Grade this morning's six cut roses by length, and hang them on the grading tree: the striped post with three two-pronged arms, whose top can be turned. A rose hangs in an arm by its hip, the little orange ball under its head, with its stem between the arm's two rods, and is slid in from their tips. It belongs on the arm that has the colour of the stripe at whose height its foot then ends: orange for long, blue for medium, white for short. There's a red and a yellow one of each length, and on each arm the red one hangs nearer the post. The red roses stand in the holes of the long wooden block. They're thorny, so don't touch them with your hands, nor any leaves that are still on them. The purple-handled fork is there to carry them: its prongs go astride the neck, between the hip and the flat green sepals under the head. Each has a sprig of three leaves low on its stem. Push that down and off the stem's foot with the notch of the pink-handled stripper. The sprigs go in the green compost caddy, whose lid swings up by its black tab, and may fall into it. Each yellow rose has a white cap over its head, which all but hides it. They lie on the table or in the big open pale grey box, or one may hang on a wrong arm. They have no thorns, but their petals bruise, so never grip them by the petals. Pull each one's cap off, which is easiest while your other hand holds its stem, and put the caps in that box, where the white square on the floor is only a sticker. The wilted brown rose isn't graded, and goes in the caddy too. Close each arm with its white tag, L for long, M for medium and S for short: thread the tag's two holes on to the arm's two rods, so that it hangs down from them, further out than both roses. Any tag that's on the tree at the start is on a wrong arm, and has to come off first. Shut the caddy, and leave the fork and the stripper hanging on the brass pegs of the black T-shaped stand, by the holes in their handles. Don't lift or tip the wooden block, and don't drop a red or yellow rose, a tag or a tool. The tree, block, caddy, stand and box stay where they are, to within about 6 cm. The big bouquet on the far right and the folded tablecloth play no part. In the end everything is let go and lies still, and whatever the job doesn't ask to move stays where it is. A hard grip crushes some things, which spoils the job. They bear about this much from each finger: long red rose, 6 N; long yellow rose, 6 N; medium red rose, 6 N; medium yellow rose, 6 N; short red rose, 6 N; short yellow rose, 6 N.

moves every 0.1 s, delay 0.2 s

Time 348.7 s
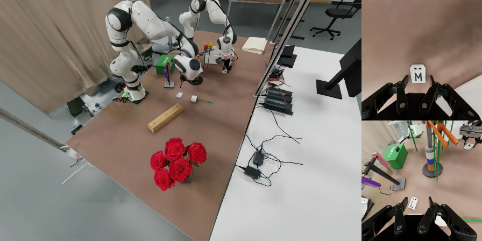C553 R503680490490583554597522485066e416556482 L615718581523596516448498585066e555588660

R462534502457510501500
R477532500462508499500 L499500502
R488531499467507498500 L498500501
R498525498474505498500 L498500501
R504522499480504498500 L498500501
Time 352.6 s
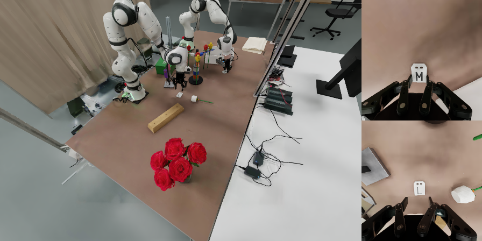C553 R485706491487596474589499454066e415555492 L616719581523596514447500585043e555588661

R501525495 L498495502
R502517495 L498488502
R501513495 L498480502
R501507496 L498468502
R500504497 L497457504
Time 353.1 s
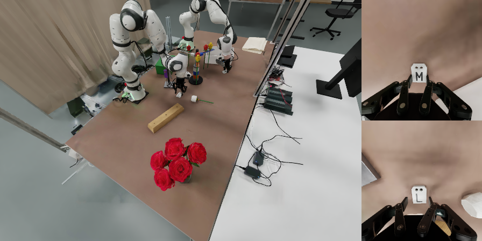C553 R484717490486596476589501453066e425559489 L616718581523596514447500585043e555587661

R501502498 L496459507
L495465509
L495478509503500502490
L495488509503500503490
L495495508502500503490
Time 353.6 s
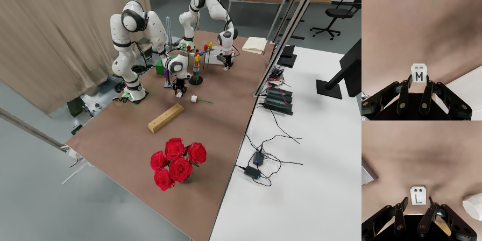C553 R485718489486596476588501453066e426560489 L617707579525596513447503585043e554582664

L495497507502501503490
L495497506502501503490
L496496505502501503490
R498500501 L496495505502501502490
R498499501 L496495505502501502490
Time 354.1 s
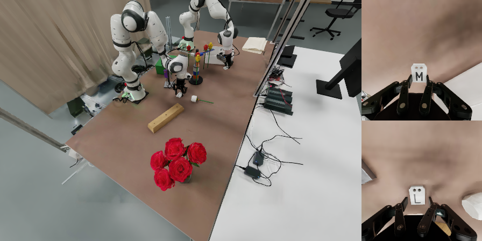C553 R485719489487596476588501453066e427560489 L616706580525596514446502584043e553581664

L496495505
L496495505
L497495505
L497495505
L498495503
L498496503
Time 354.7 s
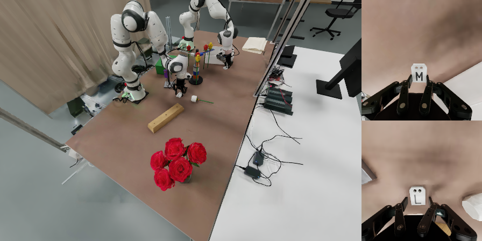C553 R485719489487596476588501453066e427560489 L616706581525596514446501584043e553581664

L498497503
L498497503
L498497503
L498497503
L498497502
L499498502
L499499501
hold
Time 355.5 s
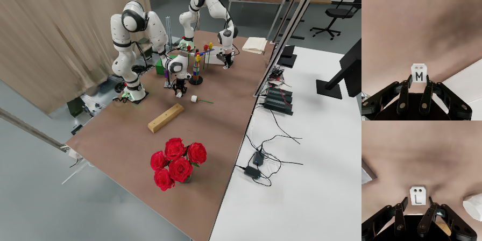C553 R485719489486596476588501453066e427560489 L616705581525596515447500585043e553581665

L498501500
L497501500
L498501500
L498500500
hold
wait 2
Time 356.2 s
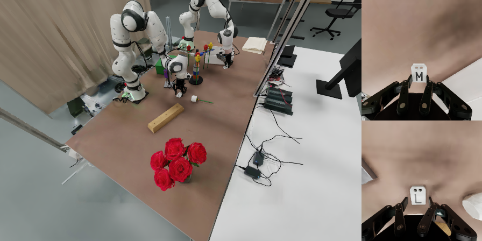C553 R485719489487596476588500453066e426560489 L616705582525596515447500585043e553581665

hold
hold
hold
hold
hold
hold
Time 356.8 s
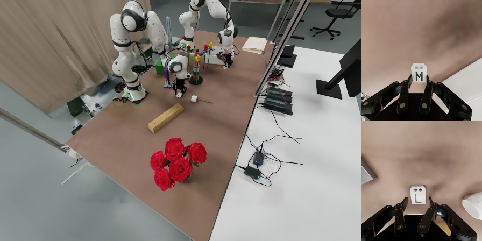C553 R485719489487596476588500453066e426560489 L615705582524596515447500585043e553581665

R500500500 L498496499498500503490
R500498500 L496491499497500505490
L490478499493500512490
L486467499489500517490
R500498500500500500460 L479453499484500526490
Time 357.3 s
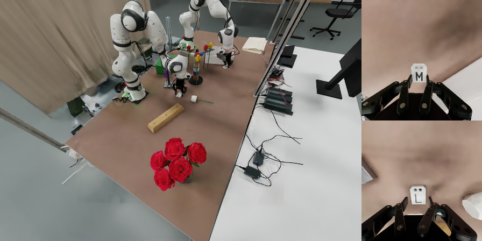C553 R485719489487596476588500453066e426560489 L614704581520597513447499585043e554579667

R500499500500500500460 L474443500481500532490
R500499500500500500460 L471439501478500536490
R499499501500500500460 L470441500477500537490
R499499501500500500460 L469447499476500538490
R499499501500500500460 L468454497476500538490
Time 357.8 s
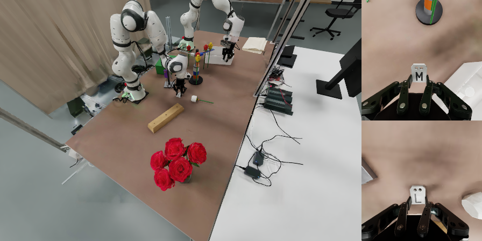C553 R485718489487596476588500453044e426560489 L603684579479597490448497585043e559572680

R500499501500500500460 L468460495476500539490
L469464494476499539490
R500492501 L474472492478499537490
R500485501 L478479490479499535490
R499473500 L484488490482498530490
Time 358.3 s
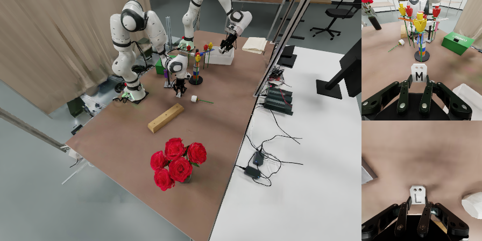C553 R485718489487596476588500453044e425559489 L588663580434566464450498587043e565570691

R498463500 L488494490485498526490
R497464499 L490500489490498518490
R496469498 L489502487494499512490
R495481497 L488503485497499507490
R495491498 L486503484499499504490
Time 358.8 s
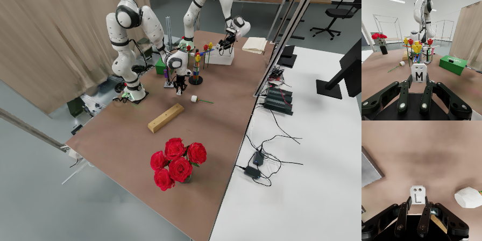C553 R486709490488596477588499452044e419556491 L580657578417532453451500587043e574575695

R496498498 L489505486
R497501499500498503490 L492508486
R498501499500498503490 L495510487502497500490
L496511487502497499490
L499511489502496499490
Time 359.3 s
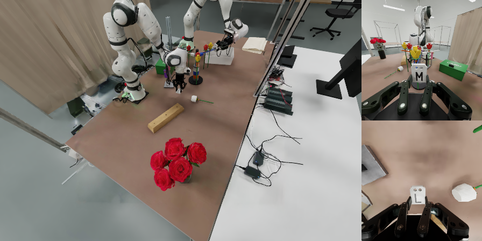C553 R485706489489596476588498453044e414554492 L573655575415526454452500588043e574576694

L500511490502496499490
L503511492502497499490
L505511494502497499490
R503500500 L506510494502497499490
R503500500 L507510494502497499490
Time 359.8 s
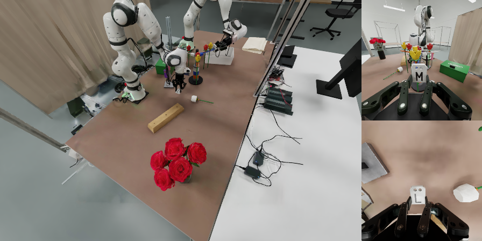C553 R484706489487596475589500454044e414554492 L570655573415525454452500588043e574576693

R503501501 L507510494502497499490
R502502501 L507510494502497499490
R501502501 L507510494502497499490
R501502501 L507510494502497499490
R501502501 L505509495502497499490
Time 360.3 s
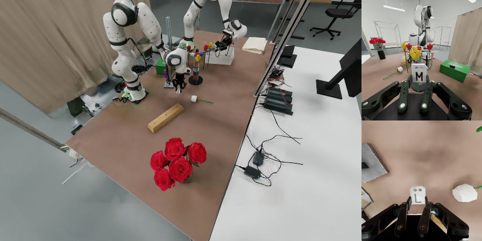C553 R484705489487596475589500454044e414554492 L570655573415525454452500588043e574576693

R501502501 L504507496
R501502501 L502505497
R501502501 L502503498
R501503501 L502503498
R500503501 L502503498
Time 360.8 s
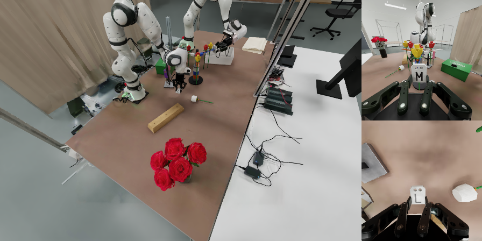C553 R485705489487596475589500454044e414554492 L571657572417527452450500587043e574576693

R500502500 L502503498
L502503498
L501503498
L501502498
L501501498
hold
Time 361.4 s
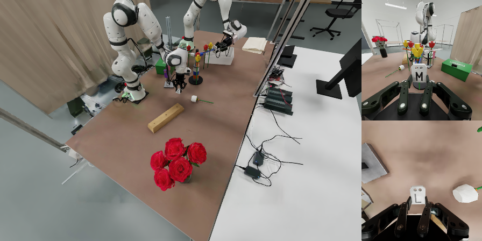C553 R485706489487596476589501454044e415554492 L571657572417527452450500587043e574576693

hold
hold
hold
hold
hold
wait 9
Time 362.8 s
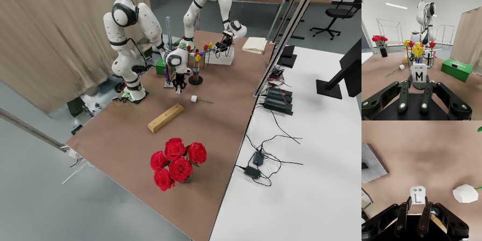C553 R485706489487596476589501454044e415554492 L572658572417527452449499586043e574577693

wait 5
R500495500502500499490 L499500500
R500490499505499499490 L498501498
R500477497512497499490 L498502496
R501464494517496498490 L498502495
R505448489524494496490 L498503494
